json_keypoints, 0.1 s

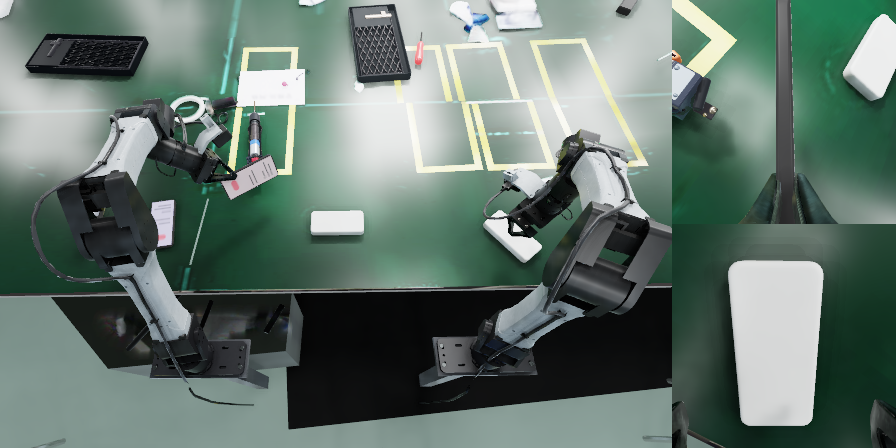R 283 -431 90, 6 5 -100, 62 -79 0, 90. L 397 257 134, 10 -67 -73, -77 -52 37, 8. Camera -113 -7 848, 46 2 -89, -1 -100 -2
{"right": {"points": [276.0, -436.3, 210.1, 248.9, -387.1, 90.6, 316.8, -474.0, 90.3]}, "left": {"points": [384.3, 337.6, 222.0, 386.0, 249.8, 139.1, 407.4, 264.4, 128.8]}}

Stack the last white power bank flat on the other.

{"right": {"points": [275.8, -435.0, 209.9, 249.5, -384.6, 90.6, 317.2, -472.4, 90.1]}, "left": {"points": [385.1, 338.8, 223.7, 390.8, 252.1, 140.4, 406.2, 262.6, 133.0]}}
